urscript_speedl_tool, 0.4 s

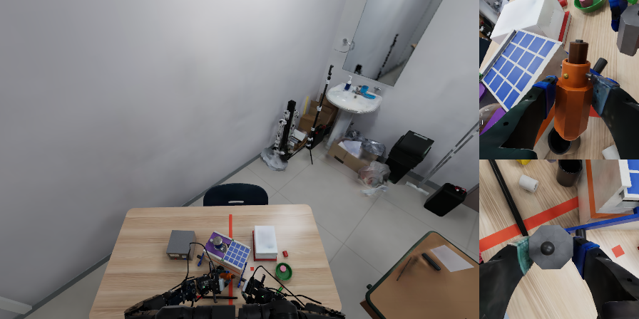R 42 1110 258, -63 65 42, 43 -15 89, 32. L -36 1085 303, 84 38 38, 18 47 -86, 30. Camera 1222, 1 71 70, 100 -2 0

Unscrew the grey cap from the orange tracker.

speedl(in_tool([-0.131, -0.009, 0.036, -0.29, -0.19, 0.66]), a=5) # right
rq_move(255) # right
speedl(in_tool([-0.019, -0.002, -0.008, 0.67, -0.35, 0.64]), a=5) # left
rq_move(255) # left
